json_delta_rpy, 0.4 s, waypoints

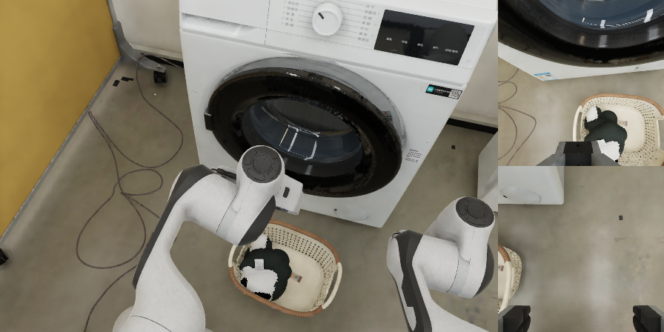R 325 -262 310, 0 0 -100, -1 -100 0, 78. L 342 155 417, 25 9 -96, -8 -99 -11, 0. Camera -132 51 1393, 49 12 -87, 25 -97 0

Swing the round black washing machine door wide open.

{"left": {"position": {"x": 12.3, "y": -72.9, "z": 95.2}, "rotation": {"roll": 4.0, "pitch": -10.4, "yaw": -2.8}}}
